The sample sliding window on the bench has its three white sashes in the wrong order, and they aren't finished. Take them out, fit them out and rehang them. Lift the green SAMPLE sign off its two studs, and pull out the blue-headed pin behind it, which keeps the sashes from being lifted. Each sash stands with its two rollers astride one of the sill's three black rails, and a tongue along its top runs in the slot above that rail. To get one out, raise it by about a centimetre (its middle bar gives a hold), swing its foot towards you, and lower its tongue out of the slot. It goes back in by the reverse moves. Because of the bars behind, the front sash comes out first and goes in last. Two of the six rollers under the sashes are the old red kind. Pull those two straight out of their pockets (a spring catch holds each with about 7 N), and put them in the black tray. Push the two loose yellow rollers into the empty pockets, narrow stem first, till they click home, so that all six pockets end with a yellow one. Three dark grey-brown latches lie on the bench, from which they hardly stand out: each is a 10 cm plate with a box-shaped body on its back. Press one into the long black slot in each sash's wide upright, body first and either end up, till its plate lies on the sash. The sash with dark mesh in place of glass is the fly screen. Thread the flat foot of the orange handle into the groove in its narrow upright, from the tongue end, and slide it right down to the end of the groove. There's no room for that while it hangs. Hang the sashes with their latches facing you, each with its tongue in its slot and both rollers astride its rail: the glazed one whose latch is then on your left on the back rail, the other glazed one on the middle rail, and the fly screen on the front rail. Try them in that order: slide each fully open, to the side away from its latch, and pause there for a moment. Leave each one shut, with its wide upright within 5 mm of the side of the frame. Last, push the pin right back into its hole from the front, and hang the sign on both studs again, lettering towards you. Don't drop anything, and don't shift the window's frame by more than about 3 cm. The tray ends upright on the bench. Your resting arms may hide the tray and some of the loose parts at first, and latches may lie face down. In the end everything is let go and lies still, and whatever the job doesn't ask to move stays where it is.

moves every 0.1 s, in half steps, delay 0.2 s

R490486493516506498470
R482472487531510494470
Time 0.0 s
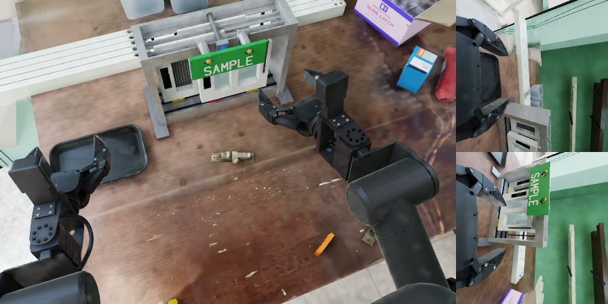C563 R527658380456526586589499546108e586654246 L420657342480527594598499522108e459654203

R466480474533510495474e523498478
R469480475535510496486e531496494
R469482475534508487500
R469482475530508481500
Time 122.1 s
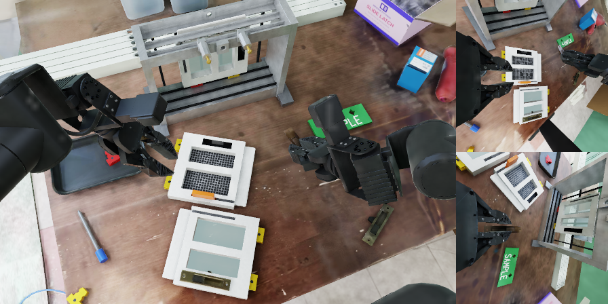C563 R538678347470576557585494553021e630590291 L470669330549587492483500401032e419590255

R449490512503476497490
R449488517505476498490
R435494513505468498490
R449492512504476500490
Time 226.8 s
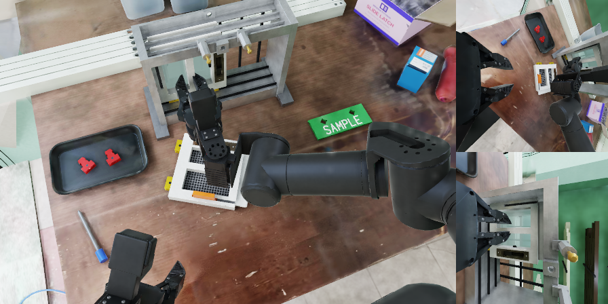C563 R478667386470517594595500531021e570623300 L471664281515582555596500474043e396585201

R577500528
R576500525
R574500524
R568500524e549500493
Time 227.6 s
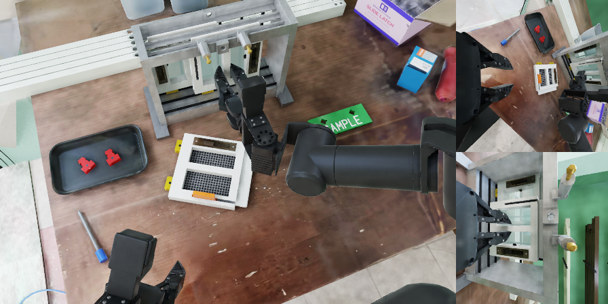C563 R500667392469517593595500531021e589621301 L471664281515582555596500474043e396585201

R530498511
R525498509
R522498510
R524498511
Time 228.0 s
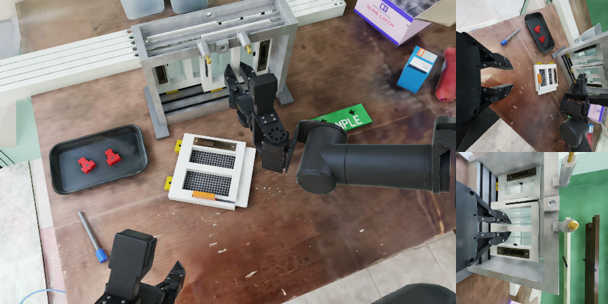C563 R505667394469517593595500531021e592621300 L471664281515582555596500474043e396585201

R526498510
R525498509
R515498507
R508498506
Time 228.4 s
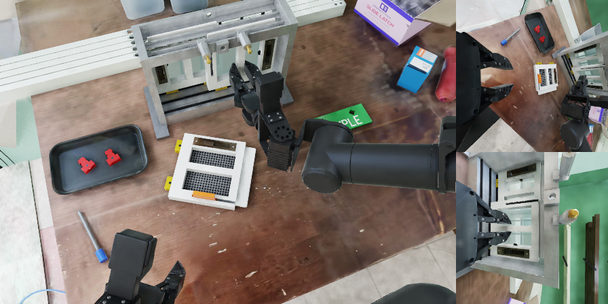C563 R508667395469518593595500531021e594620300 L471664281515582555596500474043e396585201

R508496506
R509496504
R507498503
R507498503
R505498504
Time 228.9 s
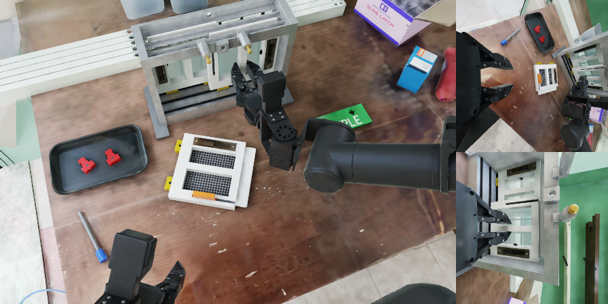C563 R509667395469518594595500531021e595620300 L471664281515582555596500474043e396585201

R503498503
hold
hold
hold
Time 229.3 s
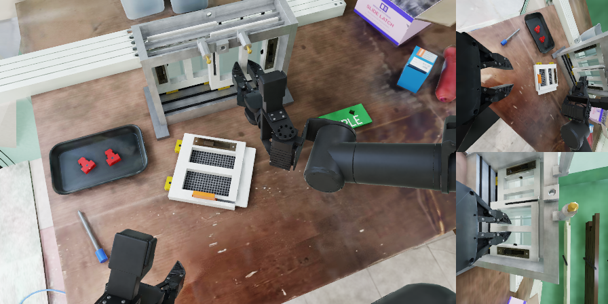C563 R509667395470517594595500531021e595620300 L471664281515582555596500474043e396585201

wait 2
R500500500500502500511
R500500500500502500511
R498500499500500500509
R495500498
R503496469
